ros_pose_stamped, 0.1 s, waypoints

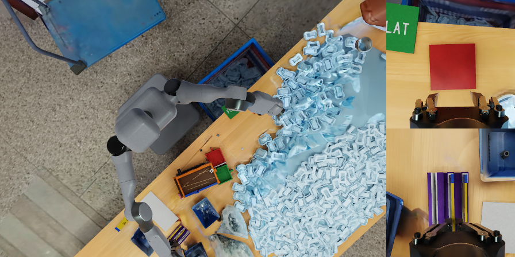R 649 -442 64, 1 0 -100, -99 -10 -1, 5. L 415 528 43, -1 0 -100, -9 100 0, 59. Camera 153 167 2011, 3 -2 -100, 69 72 1
right_pose: {position: {x: 0.6492, y: -0.4417, z: 0.0638}, orientation: {x: -0.742, y: 0.671, z: -0.003, w: 0.001}}
right_gripper: {position: 0.0048}
left_pose: {position: {x: 0.4153, y: 0.5284, z: 0.0430}, orientation: {x: 0.048, y: -0.999, z: 0.000, w: 0.006}}
left_gripper: {position: 0.0595}

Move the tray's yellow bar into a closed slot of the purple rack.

right_pose: {position: {x: 0.6515, y: -0.4413, z: 0.0377}, orientation: {x: -0.743, y: 0.669, z: -0.001, w: 0.001}}
right_gripper: {position: 0.0000}
left_pose: {position: {x: 0.4205, y: 0.5279, z: 0.0452}, orientation: {x: 0.044, y: -0.999, z: -0.003, w: 0.000}}
left_gripper: {position: 0.0600}
